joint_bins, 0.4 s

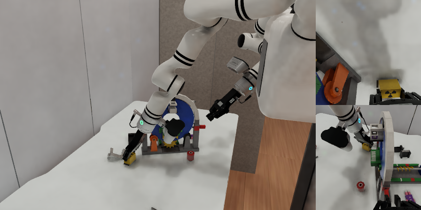R joints 29 92 -17 134 -39 -89 276, 218 -92 137, 62 33 -71, 45 -89 -2, 15. L joints -104 -118 63 -57 48 6 -261, 466 94 32, 47 -6 -88, 11 99 -1, 40. Camera 117 763 515, 32 -88 -37, -94 -34 0

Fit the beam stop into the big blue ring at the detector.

128 128 128 128 128 128 128 57 105 145 122 96 131 137 129 0
